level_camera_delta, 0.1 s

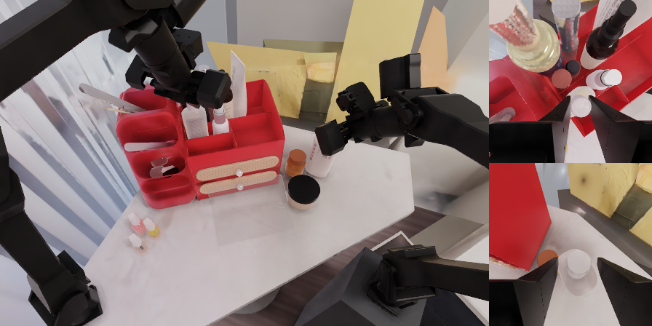R 209 410 432, -35 71 61, 87 0 50, 45. L -109 314 414, 14 93 35, 93 0 -36, 17. Camera 571, 0 78 63, 100 0 0

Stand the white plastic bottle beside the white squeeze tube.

R499508503500500500468 L501509500500500500485
